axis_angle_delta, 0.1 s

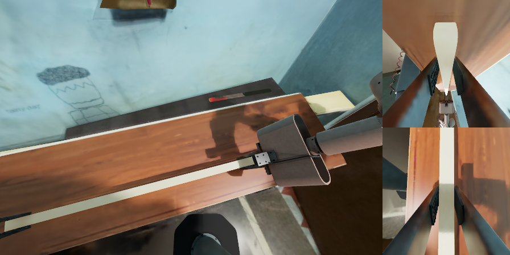R 350 -39 72, 8 49 -87, 95 23 22, 22. L 207 535 75, 31 -49 -81, 95 23 22, 22. Camera 214 134 524, 50 -3 -87, -2 -100 2

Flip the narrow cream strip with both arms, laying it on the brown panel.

right position: 0.1 0.0 -0.3; rotation: 0.21 -0.98 0.00 9.2; gripper: 0.0
left position: 0.2 0.1 -0.1; rotation: 0.27 -0.96 0.01 9.3; gripper: 0.0
